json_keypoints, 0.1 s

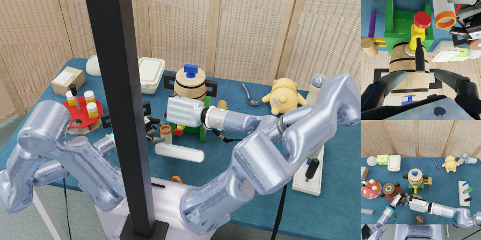R 334 20 251, 74 20 -64, -22 98 5, 38, tips 3 69 132, 5 130 139, -7 87 84, -25 86 81, -44 91 80. L 339 78 123, 3 -97 -23, 99 5 -9, 37, tips 0 65 136, 1 125 145, 11 83 87, 29 84 82, 48 90 80. Camera -438 -171 1050, 67 17 -72, 24 -97 0
{"right": {"points": [245.3, -4.0, 328.4, 340.5, -8.5, 249.9, 328.0, 48.2, 253.1], "thumb": [3.0, 69.4, 132.2], "index": [5.1, 129.7, 139.5], "middle": [-6.9, 86.8, 83.7], "ring": [-25.1, 86.3, 80.8], "little": [-44.3, 91.0, 80.1]}, "left": {"points": [335.7, 194.5, 151.3, 367.2, 79.3, 120.7, 310.6, 76.5, 125.8], "thumb": [-0.4, 64.9, 136.4], "index": [0.9, 124.5, 144.6], "middle": [11.1, 82.6, 86.9], "ring": [29.0, 83.6, 82.3], "little": [47.8, 89.6, 80.0]}}

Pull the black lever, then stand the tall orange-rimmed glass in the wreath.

{"right": {"points": [245.5, -4.3, 328.3, 340.5, -7.7, 250.0, 328.5, 46.9, 253.0], "thumb": [3.0, 69.3, 132.2], "index": [5.1, 129.8, 139.5]}, "left": {"points": [337.9, 190.4, 145.0, 363.3, 75.5, 113.8, 322.7, 73.1, 116.1], "thumb": [-0.4, 64.8, 136.5], "index": [0.9, 124.3, 144.6]}}
